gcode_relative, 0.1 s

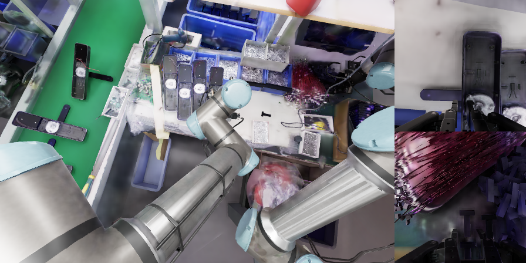R 670 -681 17, -1 -1 -100, 97 -24 -1, 32. L 604 -119 76, 41 -4 -91, 10 100 0, 17. Camera 283 8 746, 24 -3 -97, -2 -100 2

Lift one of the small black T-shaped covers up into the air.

T1 G91 G1 X0.0 Y0.0 Z0.0 A0.0 B0.0 C0.0 S32.7
T2 G91 G1 X0.1 Y0.2 Z0.3 A0.0 B0.0 C0.0 S17.1
